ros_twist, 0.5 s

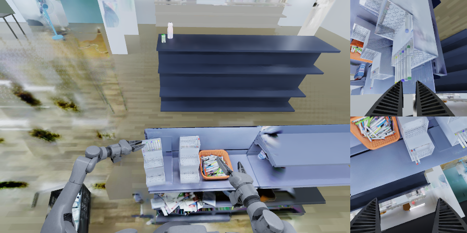R 347 -260 547, 93 3 -36, 10 94 32, 119. L 587 240 387, 56 -66 -50, 77 64 0, 27. Camera -58 57 1309, 70 -5 -71, -5 -100 2

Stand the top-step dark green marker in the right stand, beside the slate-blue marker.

right_twist: {linear: {x: 0.000, y: 0.000, z: 0.000}, angular: {x: 0.00, y: 0.00, z: 0.00}}
right_gripper: {position: 0.119}
left_twist: {linear: {x: 0.032, y: -0.033, z: -0.055}, angular: {x: 0.00, y: 0.00, z: 0.00}}
left_gripper: {position: 0.028}
